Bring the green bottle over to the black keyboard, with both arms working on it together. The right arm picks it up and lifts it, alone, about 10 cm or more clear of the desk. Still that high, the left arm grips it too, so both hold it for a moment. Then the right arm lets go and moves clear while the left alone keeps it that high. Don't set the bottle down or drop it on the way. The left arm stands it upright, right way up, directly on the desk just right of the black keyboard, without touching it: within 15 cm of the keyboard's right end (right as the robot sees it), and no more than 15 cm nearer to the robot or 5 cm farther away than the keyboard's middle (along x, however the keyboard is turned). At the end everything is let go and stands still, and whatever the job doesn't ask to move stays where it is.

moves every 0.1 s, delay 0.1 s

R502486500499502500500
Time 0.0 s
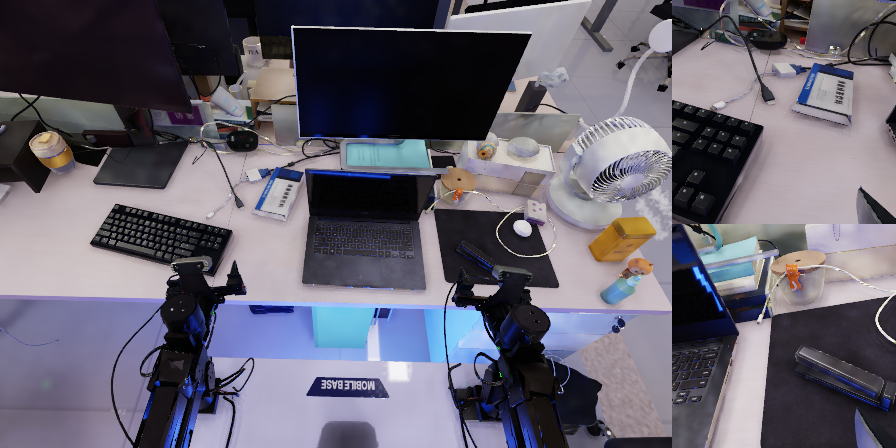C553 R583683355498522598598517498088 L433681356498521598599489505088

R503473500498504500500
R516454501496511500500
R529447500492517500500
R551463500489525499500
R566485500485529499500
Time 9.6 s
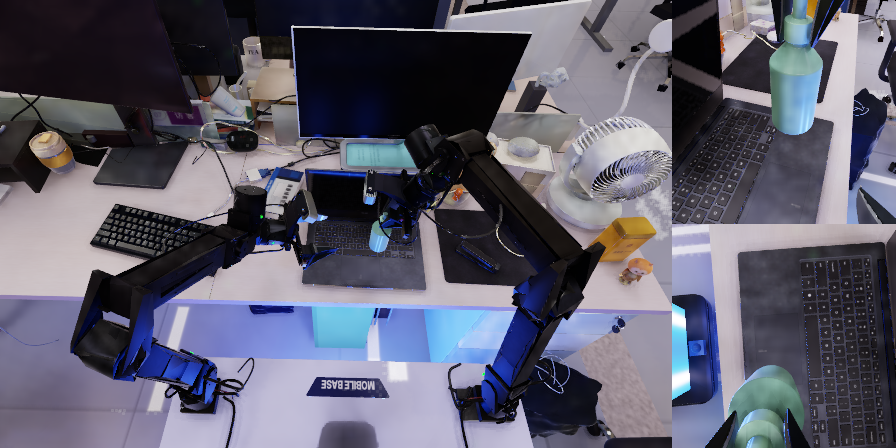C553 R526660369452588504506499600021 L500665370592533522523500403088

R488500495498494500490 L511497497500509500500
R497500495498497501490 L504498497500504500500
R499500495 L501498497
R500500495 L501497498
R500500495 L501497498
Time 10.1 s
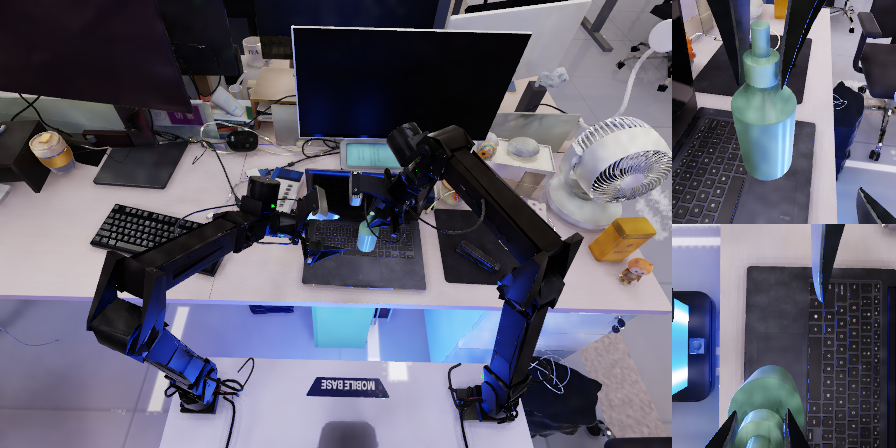C553 R521660369452588501500499600021 L504665370593534512513499401088

R499500495 L501497498
R500500496 L501497499
R500500498 L501498499
hold
hold
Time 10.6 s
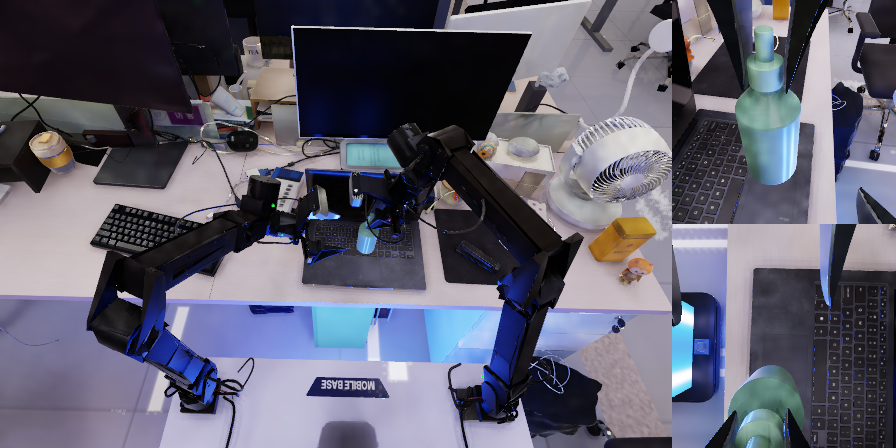C553 R521660368451587499499501600021 L505664370593534512513499401088

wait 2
L507503501
L515506502
L526513506
L532517509499498502500
L530514510
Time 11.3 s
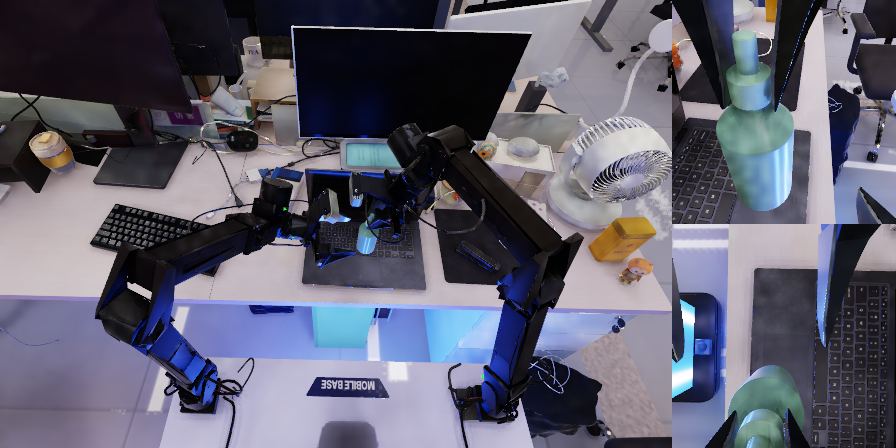C553 R521660368451587498498501600021 L512667369594534509510500401088

L525509509
L516506508
L509504506
L503502506500498500460
L501501505500498501460
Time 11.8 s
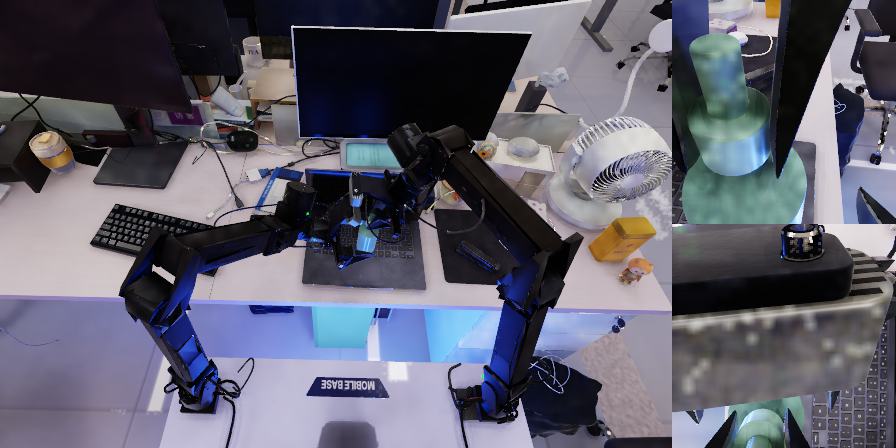C553 R521660368451587498498501600021 L521671371593535510511500401080

L500501504500498501460
L500502503500498501460
L500503502500499500460
L500503502500499500460
L500502502500499500460
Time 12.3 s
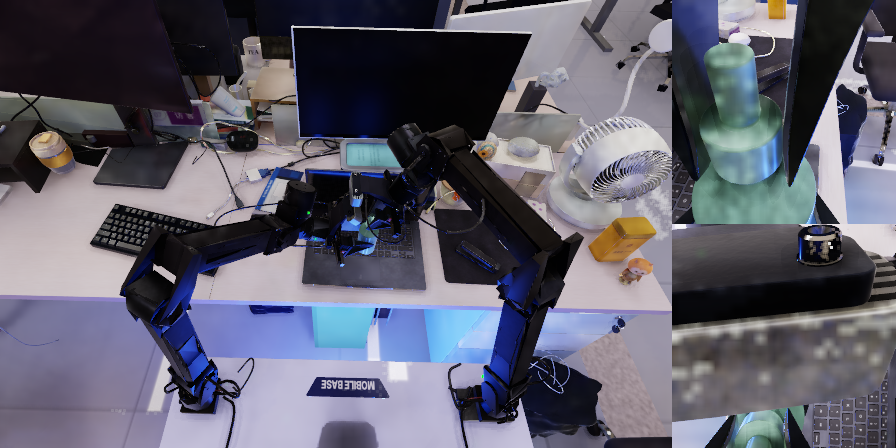C553 R521660368451587498498501600021 L521670371593535511511500401043

L500502501
L500502501
L500502501
hold
hold
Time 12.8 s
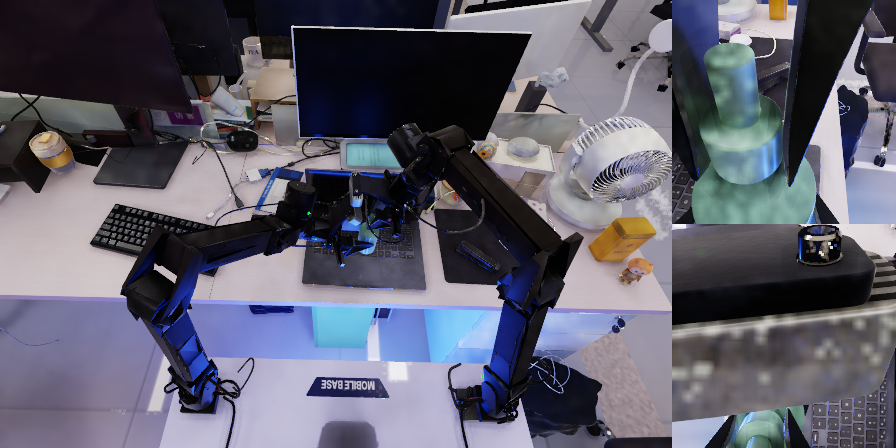C553 R521660368452587498498501600021 L522671372593534511511501401043

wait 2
R499500500500500500526
R499500500500500500526
R500500500500500500519
R502502499 L501495498
R502502499 L501495498
